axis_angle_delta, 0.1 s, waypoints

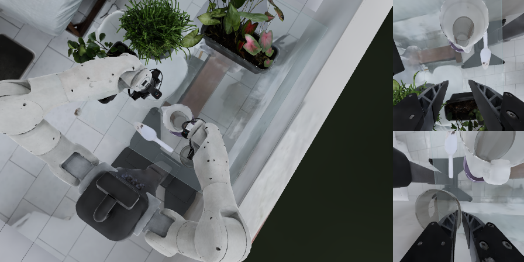R 294 -121 243, -20 0 -98, 98 2 -20, 6. L 385 186 311, 4 0 -100, -99 12 -4, 43. Camera 302 -111 1191, 6 4 -100, 58 -82 0

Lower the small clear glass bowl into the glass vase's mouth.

right position: 1.4 1.9 2.7; rotation: -0.17 -0.47 -0.86 2.2; gripper: 0.0
left position: 0.2 3.5 0.7; rotation: -0.04 0.89 0.46 0.9; gripper: 4.3
